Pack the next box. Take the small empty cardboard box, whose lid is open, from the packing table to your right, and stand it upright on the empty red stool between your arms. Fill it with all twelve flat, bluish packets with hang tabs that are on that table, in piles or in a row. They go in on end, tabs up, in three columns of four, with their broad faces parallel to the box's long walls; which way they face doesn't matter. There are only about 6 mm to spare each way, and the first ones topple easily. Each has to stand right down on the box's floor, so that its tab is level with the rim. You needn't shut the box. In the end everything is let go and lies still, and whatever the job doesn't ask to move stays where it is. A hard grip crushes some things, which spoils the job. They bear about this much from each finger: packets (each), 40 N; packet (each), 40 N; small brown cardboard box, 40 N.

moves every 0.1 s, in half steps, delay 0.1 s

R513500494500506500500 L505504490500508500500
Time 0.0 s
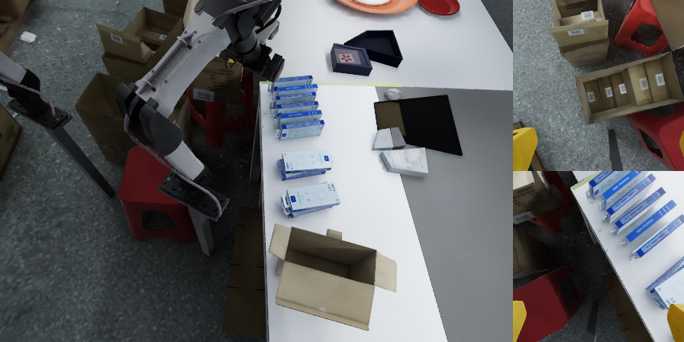C561 R508634404522587545588502453094 L352637489522588543589500455094

R525502486500510500500 L509508481501516499500
R558504466500524500492 L522520450502536496495
R584506450500536500492 L535522425505554490495
R611510429500548500488 L553524398509578483491
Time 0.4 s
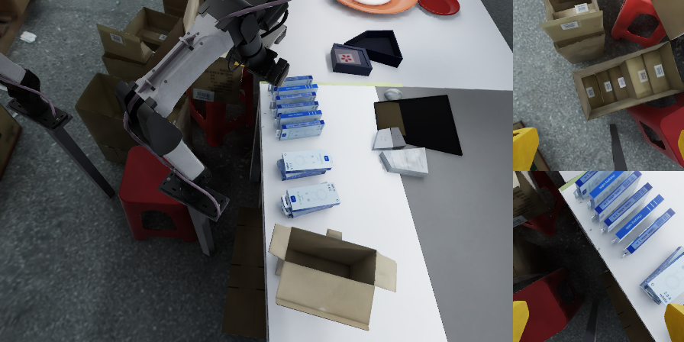C561 R512634401524587543585502448091 L352640486523589539587500450092

R623510412500552500491 L569528380511594479494
R620510394500554500488 L578534366512608478491
R613506383499554499492 L583536362511614476494
R599500374500552494488 L580536359511616476491
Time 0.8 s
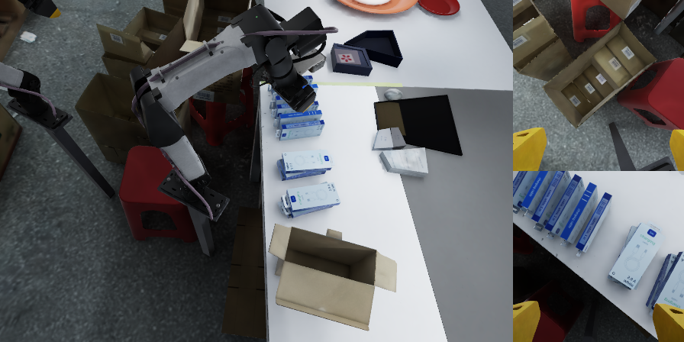C561 R534639383536588530560503420073 L360648465544586525554496416080

R591494365500552494491 L576538358508614476494
R576494355499550493488 L564532371508600476493
R566496350499550493491 L555526385505588476500
R550498344497548494488 L542514418504564480500
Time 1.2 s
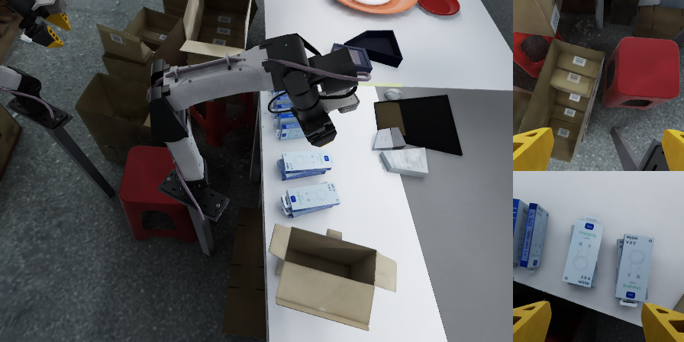C561 R548641358543589516530503405058 L371656444557582497500496400071

R538498340497548494491 L531508442502546485500
R524496337497548494488 L520500466501526486500
R512496335497546494491 L512496478501514489500
R503496351496542496490 L509492486499508490500
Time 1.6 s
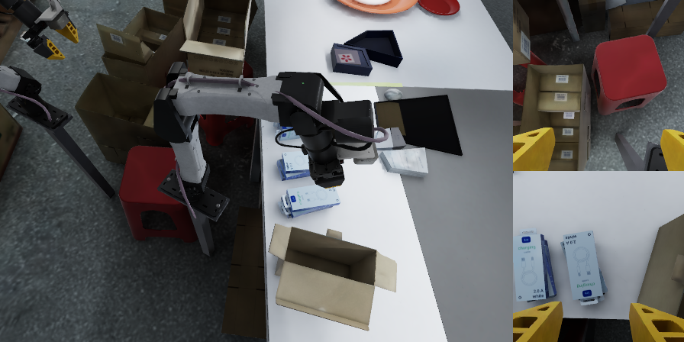C561 R553644330545589502499502400042 L375658436558580485478498403070

R498494370496536496494 L509492489498506491500
R499492407496524496495 L509494489498506491500
R502488431495516494500 L509494489498506491500
R506484462496506493500 L506496492499504493500
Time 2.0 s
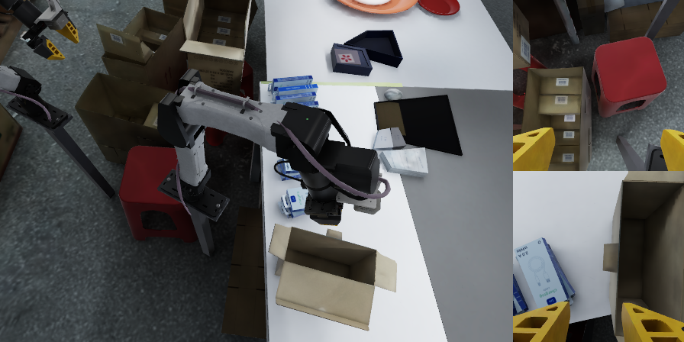C561 R551646310544590492478502402033 L375658435559579484476499403070

R508482479496502493500 L505496493
R509482489495500494500 L502498496
R509482492495498494500
R509482492496498493500
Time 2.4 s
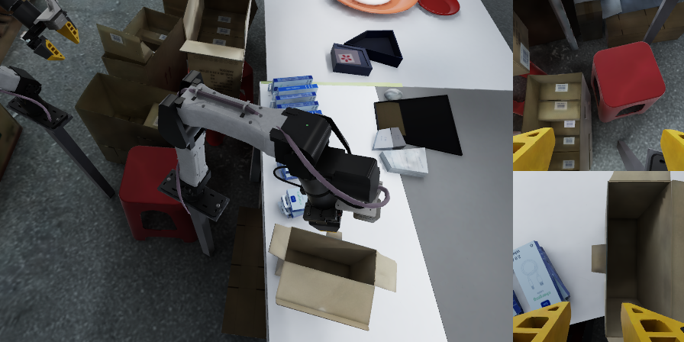C561 R551646308544589491475502403032 L376657434561577483474499403070

R509482492496498493500
R506486495
R504492496
R501496499
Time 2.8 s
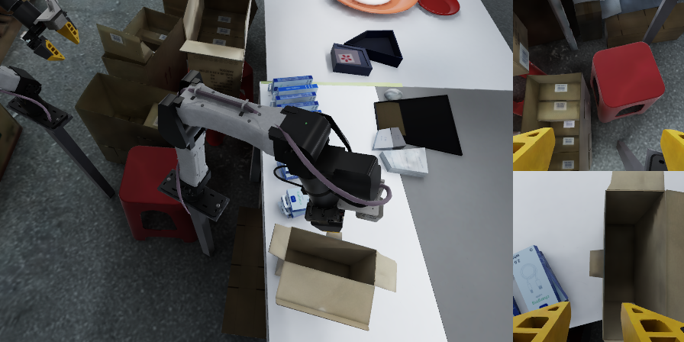C561 R552644307546588489476501403032 L376657434561577483474499403070

hold
hold
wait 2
R510512499501500504500
R520522495503500506500
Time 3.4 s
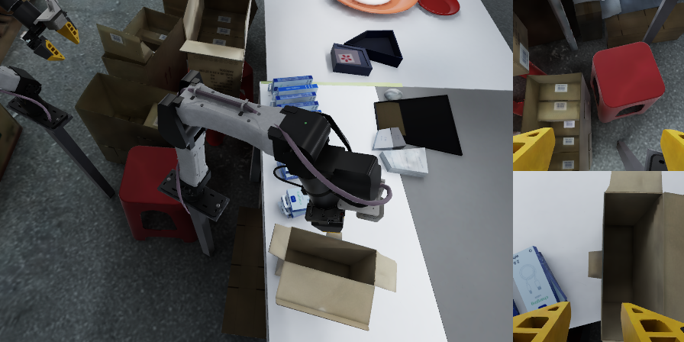C561 R552644306546588489476501403032 L376657434561577483474499403070

R540550488505500517500
R557574483506500524500
R568594479507500531500
R569604481507500534500
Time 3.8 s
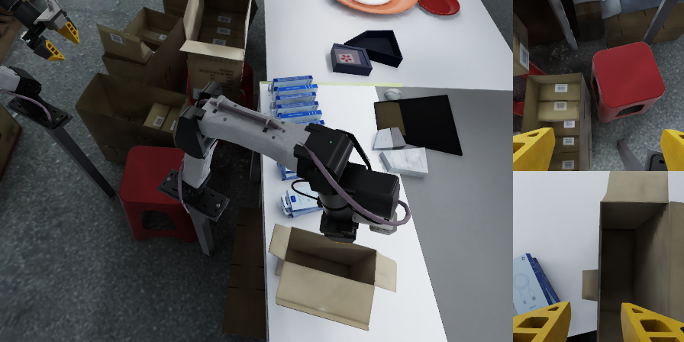C561 R560651303540591493477502403032 L376657434561577483474499403070

R550594487504502529500
R531582493500502524500
R514568501499504520500
R510562502499504517500
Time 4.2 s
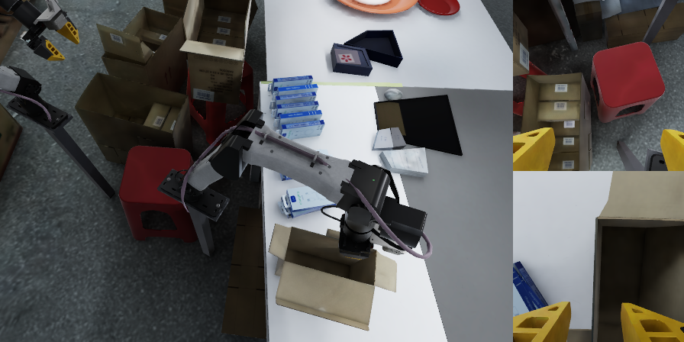C561 R569668300526597497478503403032 L376657434561577483474499403070

R507556502501504516500
R504552502499504514500
R501536504499504511500
R500518506498504507500
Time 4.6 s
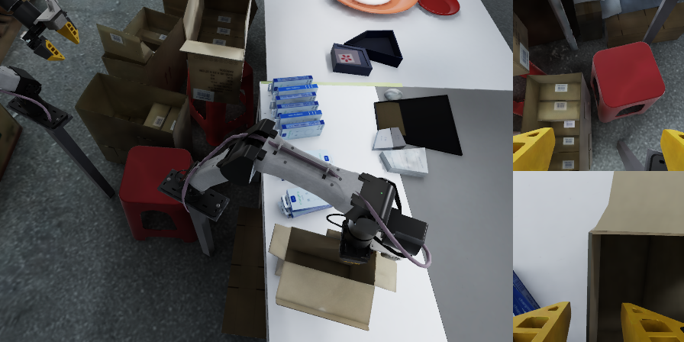C561 R571676299520598499477503403032 L376657434561577483474499403070

R498510507497504506500
R498510507497502506500
R497510506497502506500
R497510506
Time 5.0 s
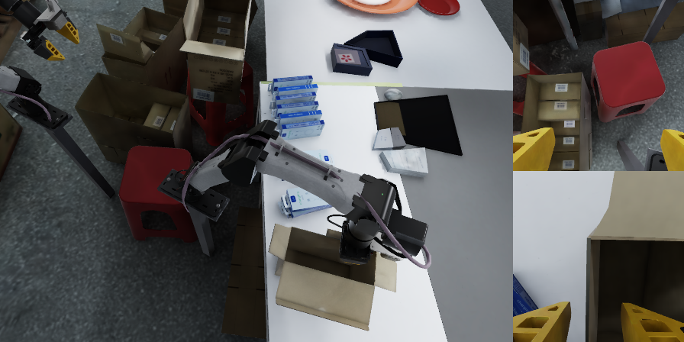C561 R571677299519598498477503403032 L376658434561577483474499403070

R497510506
R496510504
R496508501
R496508501
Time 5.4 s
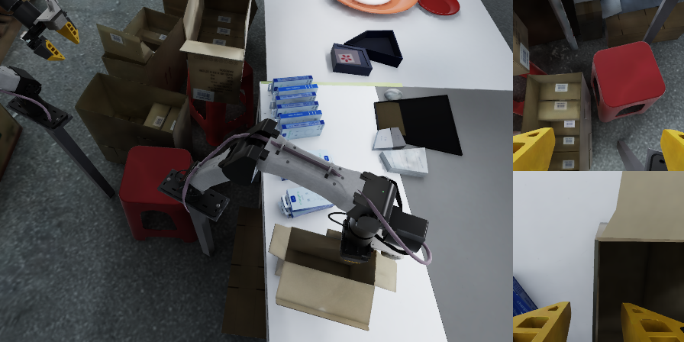C561 R571677300519598497477501403032 L376658434561577483474499403070

R496508501
R496506501
R497506503
R497504503
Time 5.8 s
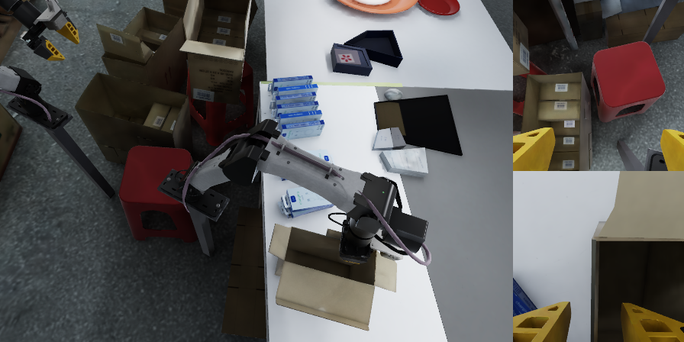C561 R571677300518598496476501403032 L376658434561577483474499403070

hold
hold
hold
hold
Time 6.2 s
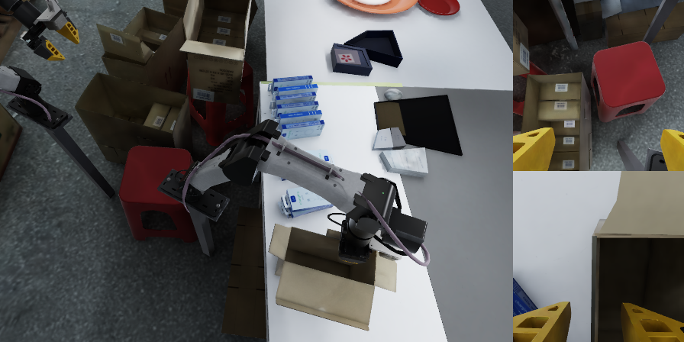C561 R570678300517599497476501403032 L376658434561577483474499403070

R500498500501500499476
R500498500501500499476
R500498500501500499489
hold
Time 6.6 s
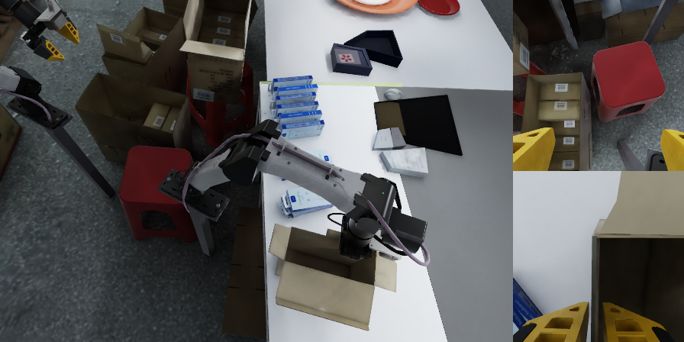C561 R570678300517599497476501403008 L376658434561577483474499403070

hold
hold
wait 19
R500498500500500500510
R500498500500500500510
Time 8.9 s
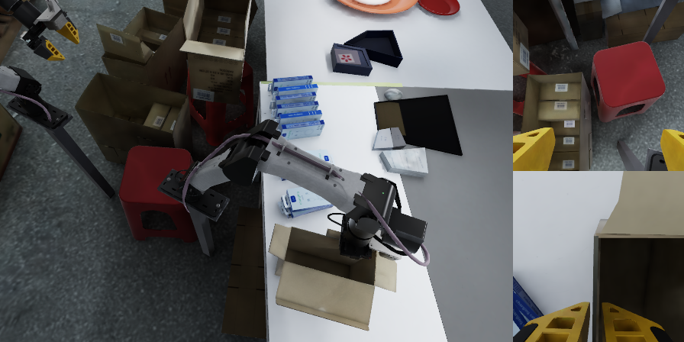C561 R570678300517599497476501403007 L376658434561577483474499403070

R500498500500500500506
hold
hold
hold
R501498499500500500489
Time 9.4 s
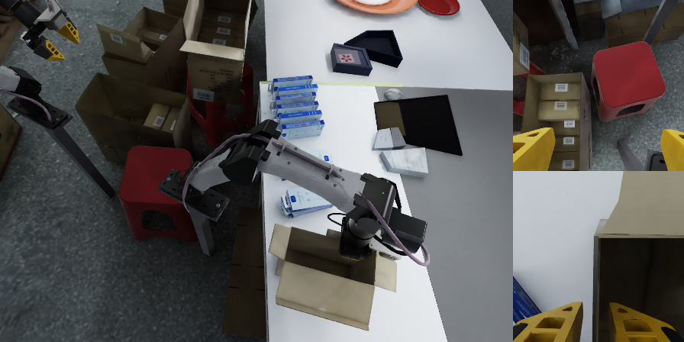C561 R570678300517599497476501403016 L376658434561577483474499403070

R500498500500500500489
hold
hold
hold
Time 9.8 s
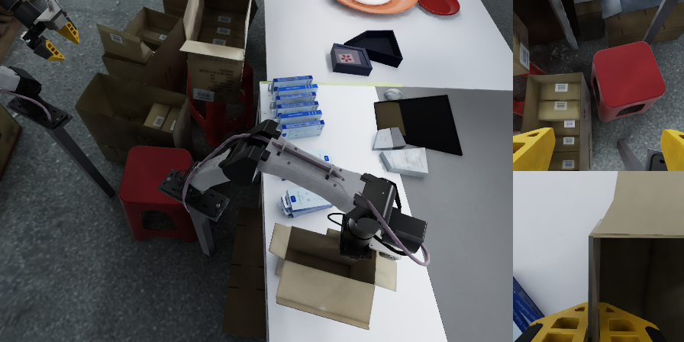C561 R570678300517599497476501403002 L376658434561577483474499403070

hold
hold
hold
hold
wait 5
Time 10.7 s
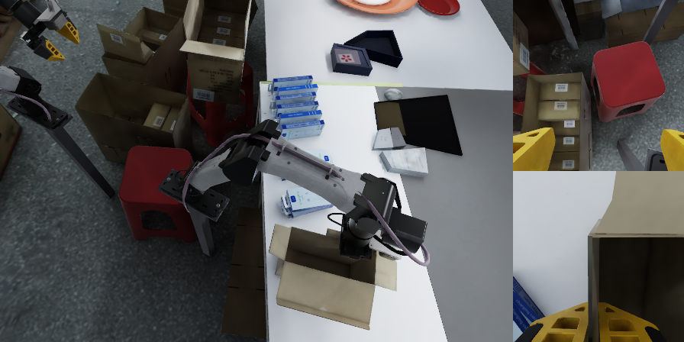C561 R570678300517599497476501403002 L376658434561577483474499403070

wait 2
R500492500
R497482503497500497500
R490458504496500496500
R480436508495500491500
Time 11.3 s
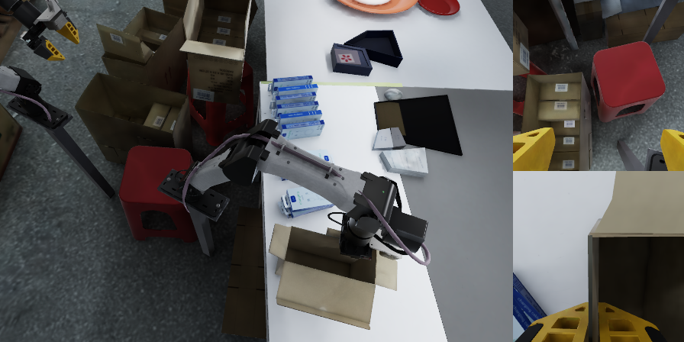C561 R570677301517599498476502403002 L376658434561577483474499403070

R477410507494500487500
R476394509489500483500
R481406506491500484500
R486428502492500485500
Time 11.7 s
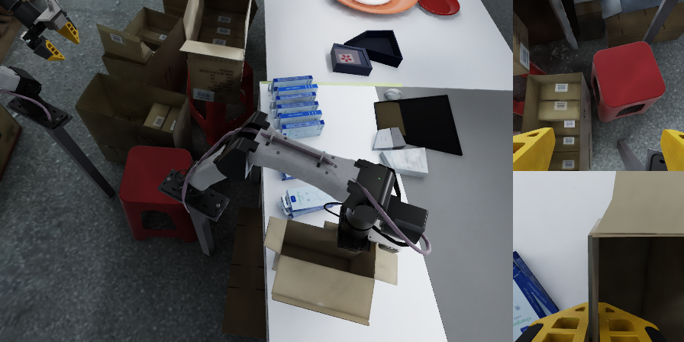C561 R566668302519598497476501403002 L376658434561577483474499403070

R492458500495502491500
R493476501
R496480501
R497480500
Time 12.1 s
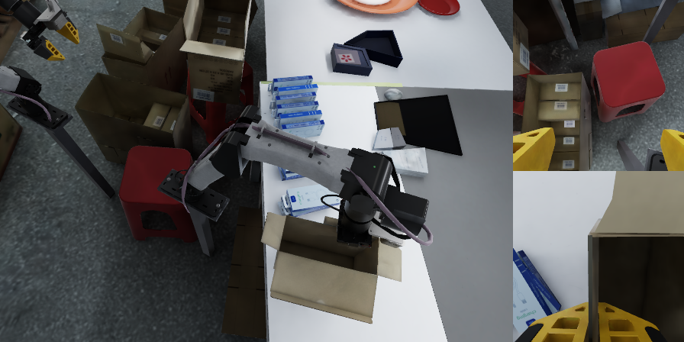C561 R566663303522597495476501403002 L376658434561577483474499403070

R496482498
R496482498
R494484500
R496486498
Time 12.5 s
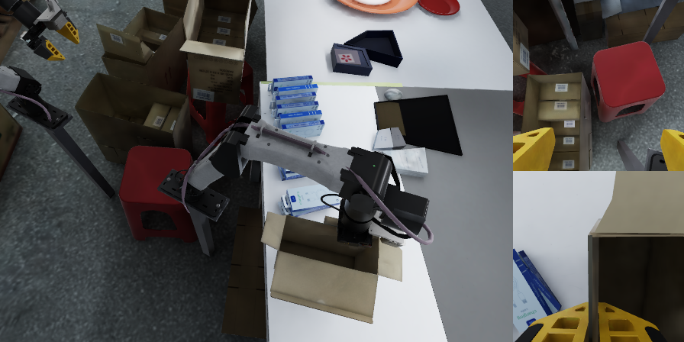C561 R566662303523597495476500403002 L376658434561577483474499403070

R497492500
hold
R499504499
R499506499
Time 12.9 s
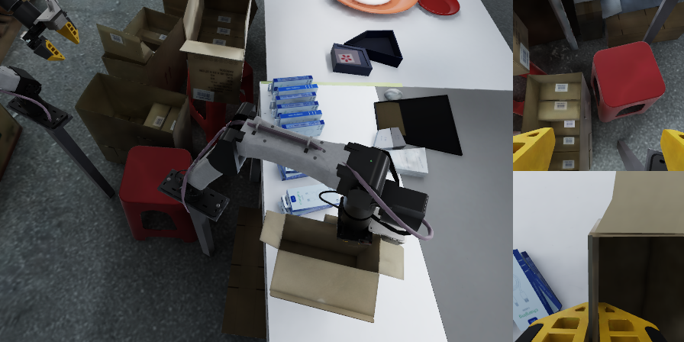C561 R565660303525597494476500403002 L376658434561577483474499403070

R499506499
R499504499
R500504500
R500504500
R500504500
R500504500
R500504500
R500500508500496500500
R496496517
R494484544500488500500
R491470568499482496500
R484456601497470494500
R477450621497462494500
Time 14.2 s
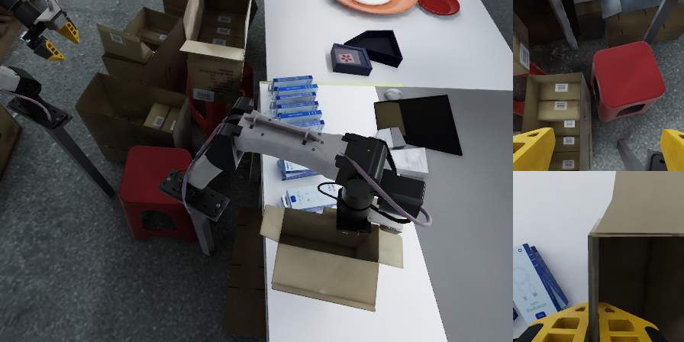C561 R565658310525597495481500402002 L376658434561577483474499403070

R473452636497452494500
R467462641497442497500
R461478644497432500500
R458486647496426501500
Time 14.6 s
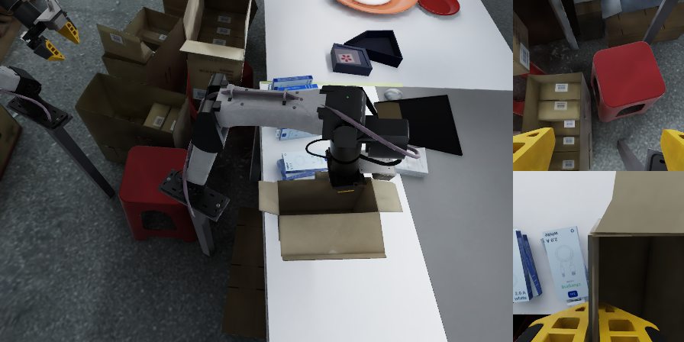C561 R560649332530595500506498400002 L376658434561577483474499403070

R454496648497418503500
R448498648497414503500
R443502642497412503500
R437502639497410503500
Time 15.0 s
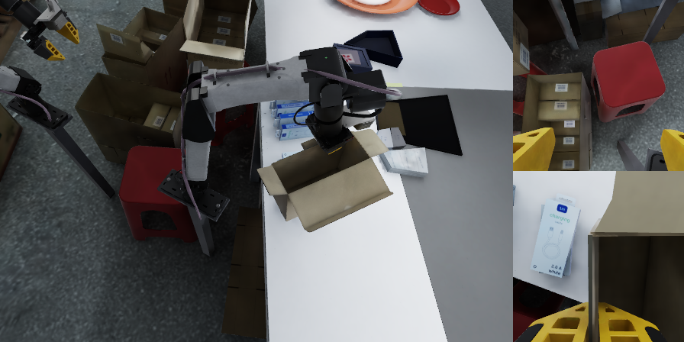C561 R553647357528596509545495411002 L376658434561577483474499403070

R430502631497410503500
R426504627497408500500
R419504619497408500500
R413504615497408500500
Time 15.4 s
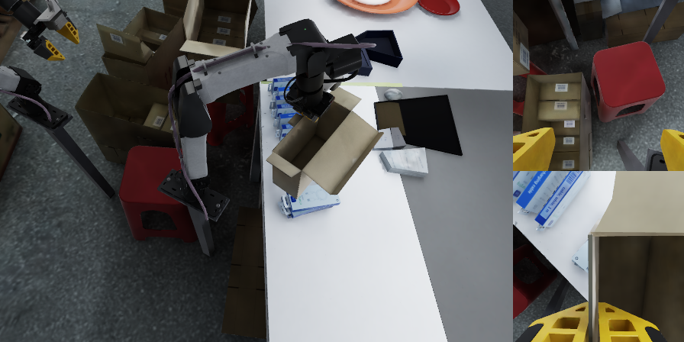C561 R542647379522596518580493441002 L376658434561577483474499403070

R407506606497408500500
R403508599499408501500
R397508589497408503500
R391508583497408500500
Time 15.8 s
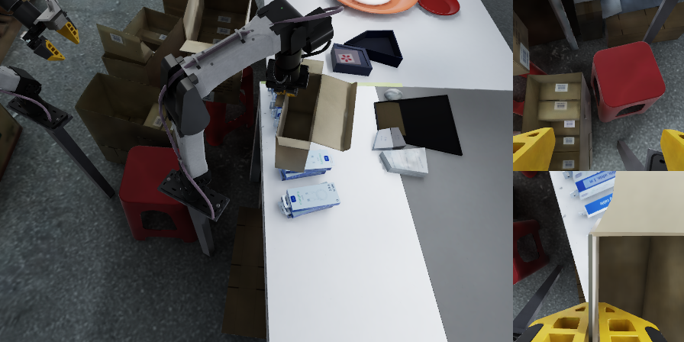C561 R530647395514596524597491479002 L376658434561577483474499403070

R386508574497408500500
R382506567497408500500
R380508555499410501500
R377510550499410501500
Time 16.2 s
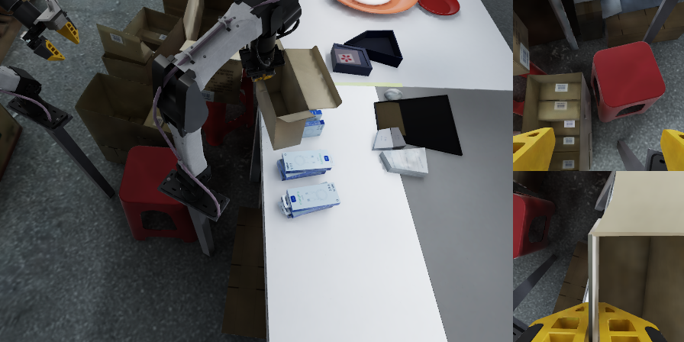C561 R510648409502597525595490531002 L376658434561577483474499403070

R375512538499408501500
R374512531500408500500
R375514520499408499500
R372514511497408500500
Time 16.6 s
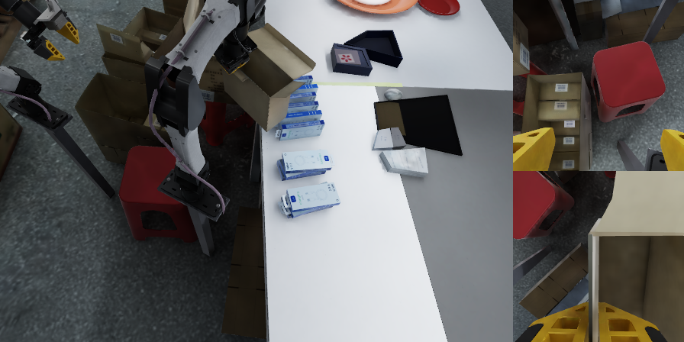C561 R490649416493597523570489570002 L376658434561577483474499403070

R374516501497408500500
R374518496497408500500
R378520484497410500500
R379522477496410501500
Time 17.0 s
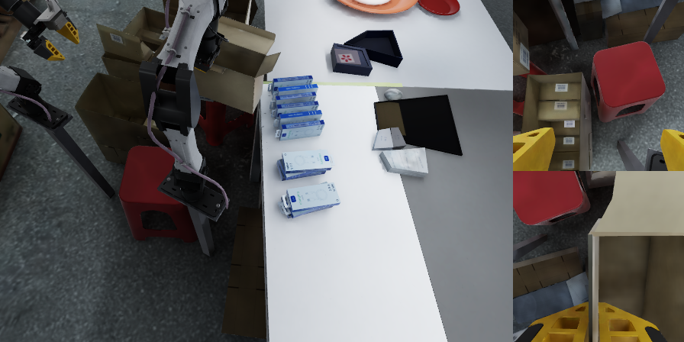C561 R470651418486598517530488595002 L376658434561577483474499403070

R384526468496410501500
R386530461494410500500
R390542451494410500500
R393554446494410500500
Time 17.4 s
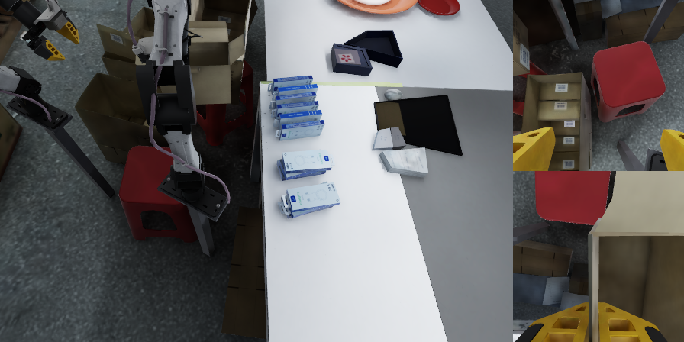C561 R451656413483598506484491598002 L376658434561577483474499403070

R401574442493410498500
R407588436492410497500
R418602431490414495500
R428610430490420495500
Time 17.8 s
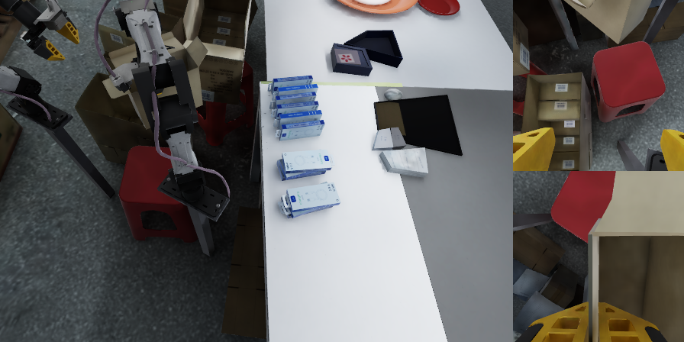C561 R435666405484599496445494583002 L376658434561577483474499403070

R438616432490426495500
R444620432492432494500
R455630436490440492500
R465638437492448491500
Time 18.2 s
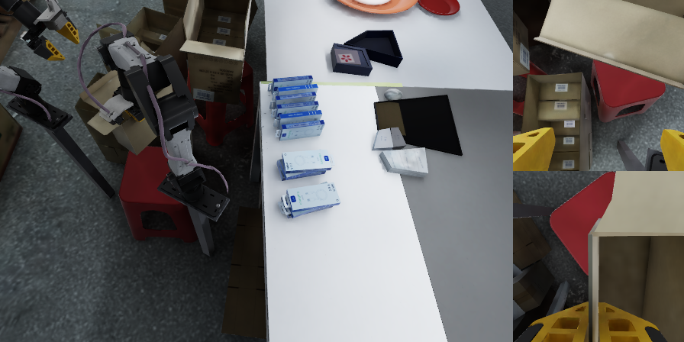C561 R421686394488599489415495552002 L376658434561577483474499403070

R479640444492460491500
R488638448495468491500
R502594463493480493500
R511552474492488491500
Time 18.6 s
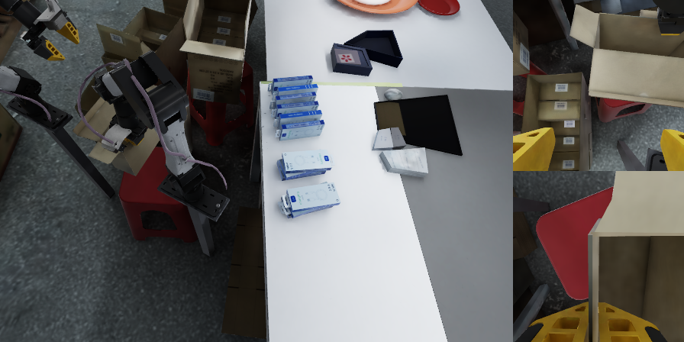C561 R415708387491599488406495535002 L376658434561577483474499403070

R508520488495492494500
R503516492496492496500
R505516490496494496500
R505516490496494496500
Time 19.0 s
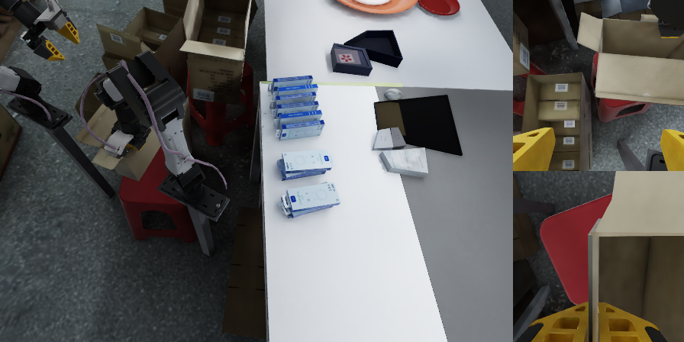C561 R416710385492599487406497533002 L376658434561577483474499403070

R505514493496494496500
R505510493497496497500
R502504496
hold
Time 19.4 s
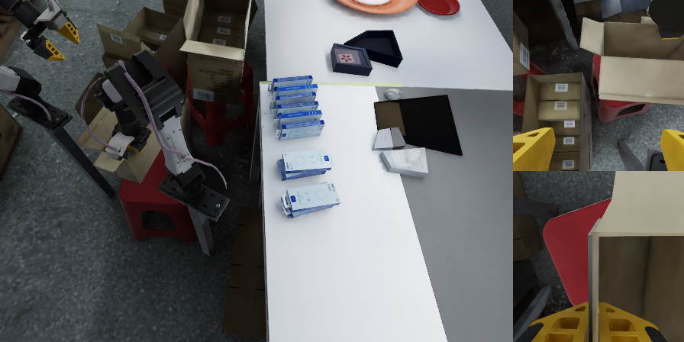C561 R416712384494599485405499531002 L376658434561577483474499403070

hold
hold
R497538494500498500500
R493578490500494500500
R502596485497496497500
